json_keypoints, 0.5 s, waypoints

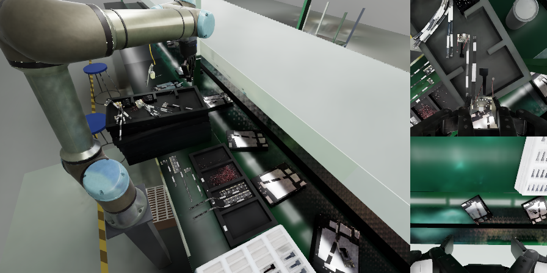R 373 -470 546, 48 -1 -88, 1 100 0, 88. L 421 790 389, 0 0 -100, 63 77 0, 33. Camera 148 10 830, 28 64 -72, 91 -41 0
{"right": {"points": [316.3, -469.3, 651.5, 372.7, -524.2, 546.1, 373.9, -416.6, 545.7]}, "left": {"points": [420.7, 790.3, 509.1, 437.7, 810.4, 389.1, 404.4, 769.6, 389.1]}}

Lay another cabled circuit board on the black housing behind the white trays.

{"left": {"points": [407.1, 672.2, 516.4, 428.0, 675.4, 397.8, 408.7, 669.0, 396.0]}}
